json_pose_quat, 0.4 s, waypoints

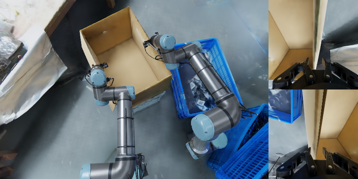R 772 -119 752, 61 8 -79, -12 99 0, 50. L 722 277 755, 61 7 -79, -12 99 0, 57. Camera 206 150 1728, 27 -5 -96, -36 -93 -6
{"right": {"position": [0.772, -0.119, 0.752], "rotation": [0.324, -0.056, 0.944, 0.021], "gripper": 0.050}, "left": {"position": [0.722, 0.277, 0.755], "rotation": [0.326, -0.054, 0.944, 0.019], "gripper": 0.057}}

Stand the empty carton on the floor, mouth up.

{"right": {"position": [0.781, -0.119, 0.730], "rotation": [0.325, -0.057, 0.944, 0.022], "gripper": 0.000}, "left": {"position": [0.731, 0.277, 0.731], "gripper": 0.005}}
